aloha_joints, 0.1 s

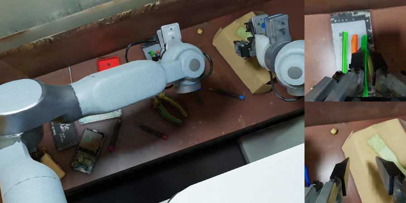R joints -4 9 -67 127 105 -9 49, 400 -311 122, 55 -4 -84, -8 -100 0, 39. L joints -1 -82 72 -86 -126 1 -71, 465 -107 40, 44 -4 -90, -9 -100 0, 7. Camera 116 59 1029, 22 -8 -97, -35 -94 0
[-0.021, -1.433, 1.259, -1.493, -2.192, 0.025, -1.241, 0.07, -0.062, 0.156, -1.176, 2.208, 1.834, -0.150, 0.855, 0.39]

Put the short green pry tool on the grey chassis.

[-0.007, -1.449, 1.268, -1.459, -2.183, 0.026, -1.225, 0.03, -0.062, 0.156, -1.176, 2.208, 1.834, -0.150, 0.855, 0.40]
